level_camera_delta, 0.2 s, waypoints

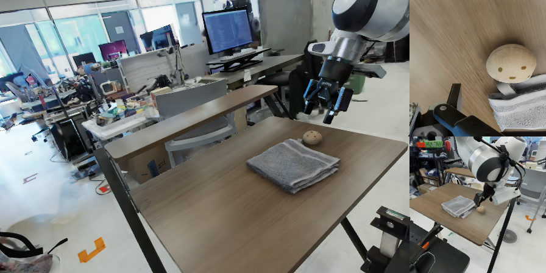R 274 293 631, -42 91 -7, 19 1 -98, 88. Camera 361, -9 40 91, 98 21 0

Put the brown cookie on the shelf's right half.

R498504492498493500501
